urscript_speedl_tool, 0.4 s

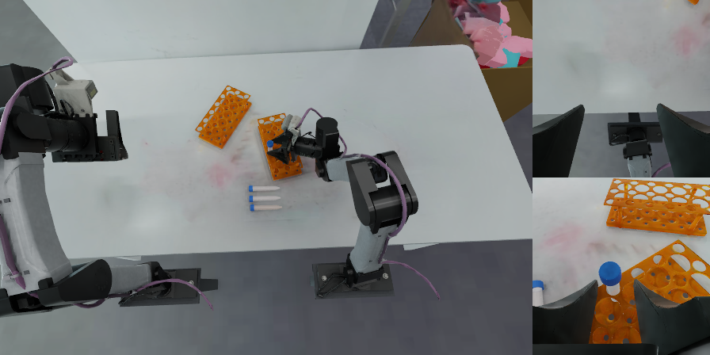R 5 772 408, -93 19 31, 32 2 95, 42. L -376 538 272, -2 88 48, 100 2 2, 87. Camera 852, -2 93 36, 100 2 0

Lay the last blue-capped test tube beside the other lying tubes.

speedl(in_tool([0.002, -0.003, -0.001, -0.01, 0.00, 0.00]), a=5) # right
rq_move(255) # right
speedl(in_tool([0.000, 0.000, 0.000, 0.00, 0.00, 0.00]), a=5) # left
rq_move(0) # left
